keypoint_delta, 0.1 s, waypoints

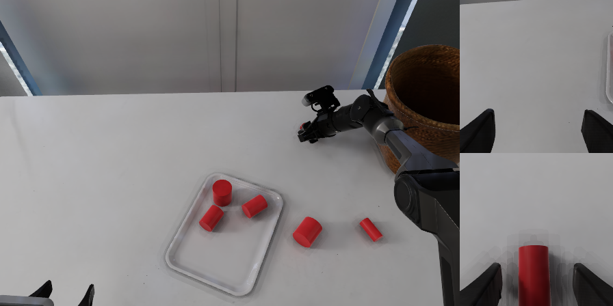R 220 706 636, -32 81 50, 84 0 55, 56. L -263 592 176, 3 42 91, 100 7 -7, 69. Camera 730, 0 79 62, 100 0 0

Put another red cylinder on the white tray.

R498502501496500495503500501 L501500500503502499494499500
